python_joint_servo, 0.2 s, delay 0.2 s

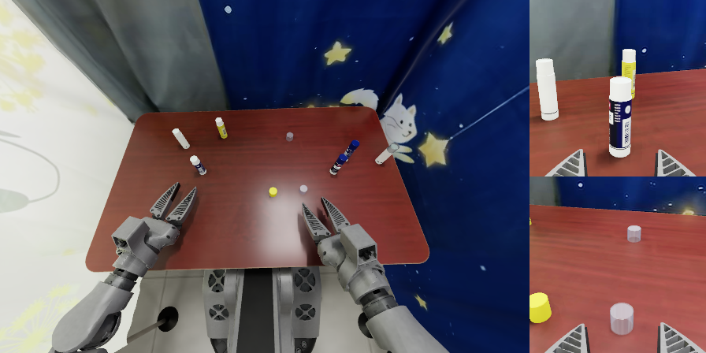R joints -119 -7 1 -136 0 -25 11, 277 -168 59, 85 23 -47, 26 -97 0, 51. L joints 108 6 -9 -111 -5 -2 -21, 334 218 51, 93 -27 -26, -28 -96 0, 50. Base. Camera 129 -35 563, 43 2 -90, -1 -100 -2
right.servo_j([-2.070, -0.129, 0.014, -2.381, 0.005, -0.437, 0.198])
right.gripper.move(0.051)
left.servo_j([1.889, 0.109, -0.153, -1.940, -0.093, -0.035, -0.374])
left.gripper.move(0.050)
base.move(0.000, 0.000, 0.000)

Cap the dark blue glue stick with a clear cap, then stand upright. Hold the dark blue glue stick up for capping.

right.servo_j([-1.953, -0.129, -0.017, -2.284, -0.004, -0.447, 0.195])
left.servo_j([1.769, 0.113, -0.115, -1.877, -0.065, 0.012, -0.357])
left.gripper.move(0.051)
